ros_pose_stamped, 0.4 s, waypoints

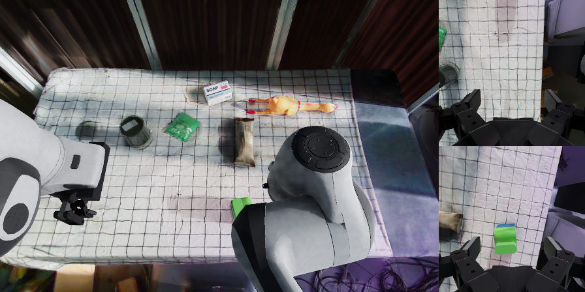R 355 -138 239, 3 -2 -100, -98 -19 -2, 85. L 336 260 326, 3 0 -100, -100 -3 -3, 85. Camera 208 -19 858, 42 4 -91, 5 -100 -2
right_pose: {position: {x: 0.3553, y: -0.1376, z: 0.2387}, orientation: {x: -0.772, y: 0.635, z: -0.019, w: 0.000}}
right_gripper: {position: 0.0849}
left_pose: {position: {x: 0.3361, y: 0.2597, z: 0.3261}, orientation: {x: -0.717, y: 0.697, z: -0.011, w: 0.010}}
left_gripper: {position: 0.0849}

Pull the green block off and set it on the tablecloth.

right_pose: {position: {x: 0.3610, y: -0.0862, z: 0.1761}, orientation: {x: -0.793, y: 0.609, z: -0.004, w: -0.001}}
